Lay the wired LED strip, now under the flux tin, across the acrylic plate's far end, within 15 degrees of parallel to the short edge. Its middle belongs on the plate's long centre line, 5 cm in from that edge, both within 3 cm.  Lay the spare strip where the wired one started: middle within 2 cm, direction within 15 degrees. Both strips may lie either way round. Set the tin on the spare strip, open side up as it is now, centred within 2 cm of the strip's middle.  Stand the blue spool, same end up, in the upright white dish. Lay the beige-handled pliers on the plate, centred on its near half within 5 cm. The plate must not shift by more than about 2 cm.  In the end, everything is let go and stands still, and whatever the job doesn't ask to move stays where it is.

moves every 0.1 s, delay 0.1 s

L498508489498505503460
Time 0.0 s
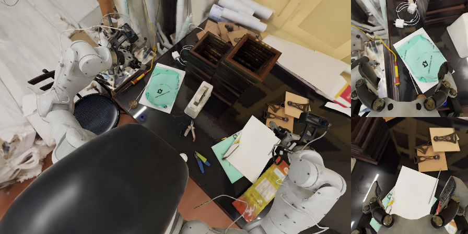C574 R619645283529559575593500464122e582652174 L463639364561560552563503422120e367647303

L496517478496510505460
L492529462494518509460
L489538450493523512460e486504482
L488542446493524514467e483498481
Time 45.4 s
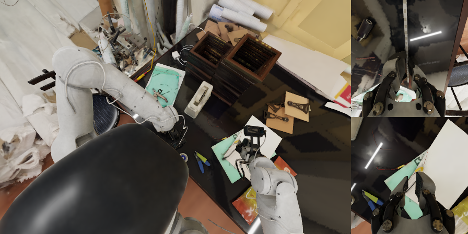C574 R580667268507581558599500489014e580632154 L490697287500600500413500450003e433584311

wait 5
L500489501500499500498
L499477501
L490473513500486499498
L480475522501473499498
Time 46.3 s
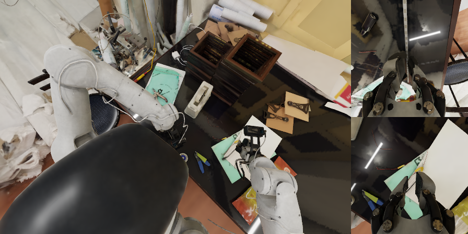C574 R580667268507581558599500489014e580632154 L489691288499600499416499447003e429582310

L474484529501467499498
L473493529501467499498
L471499530500466500498
L471500529500465500498
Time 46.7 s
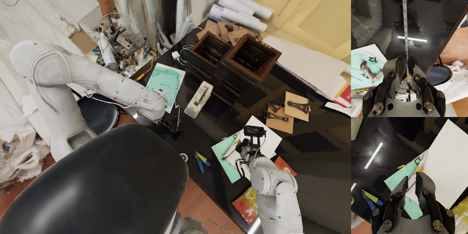C574 R580667268507581558599500489014e580632154 L479685298501600500448500415003e414579309

L471500529500465500498
L471500528500466500498
L471500528500466500498
L471500528500466500498
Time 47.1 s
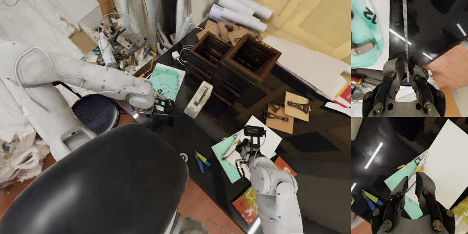C574 R580667268507581558599500489014e580632154 L467685310501600500495500400003e400581309

L471500528500466500498
L472500529500465500498
L472500530500465500498
L472500530500465500498
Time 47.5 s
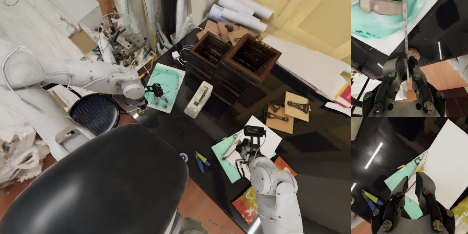C574 R580667268507581558599500489014e580632154 L455685321500600500543500410003e387585307

L472502529500465500498
L472505529500466500498e474520497
L476514525500471500498e480522500
L481521520500477499498
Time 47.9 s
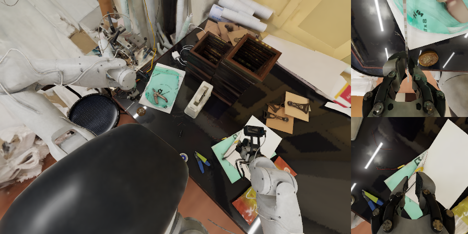C574 R580667268507581558599500489014e580632154 L444687332500600500580500440003e378592306

L488522511500487500498
L495520504500495500498
L498514500
L499509500
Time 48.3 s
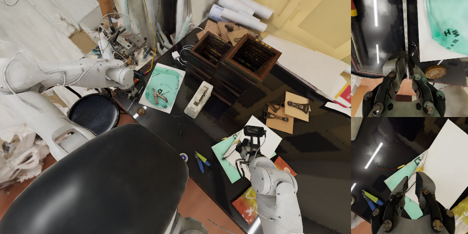C574 R580667268507581558599500489014e580632154 L441694336501600501589500454003e375597307

L499505501
L499502501
hold
hold
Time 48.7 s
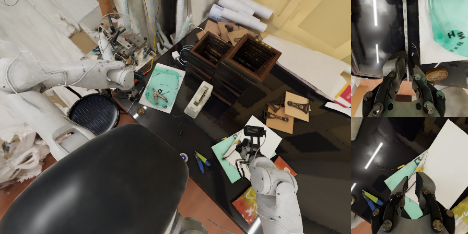C574 R580667268507581558599500489014e580632154 L440696335501600500589500454003e376597308

L499500501500500501514
L499500501500500501511
L500492500500500500508
L501484499
L509477484
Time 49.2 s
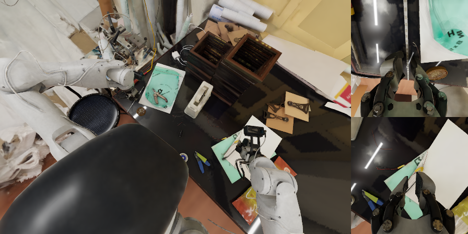C574 R580667268507581558599500489014e580632154 L440694335500600500589500454013e376597307

L515475469
L520479459
L521485457
L516491465e512484498
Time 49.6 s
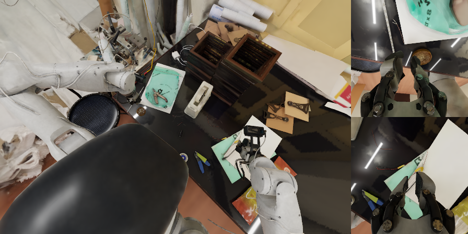C574 R580667268507581558599500489014e580632154 L446686323500600500589500455013e375594305

L511495475e513482497
L504497490
L501499497
hold
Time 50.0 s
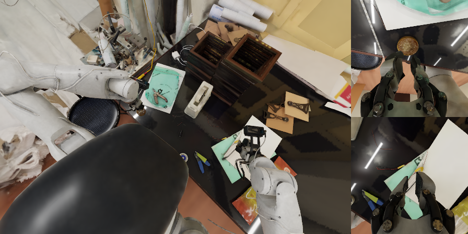C574 R580667268507581558599500489014e580632154 L450684315501600500589500454013e379589305

hold
L500508500500500501540
L501517501500500501540
L500523500500500501540
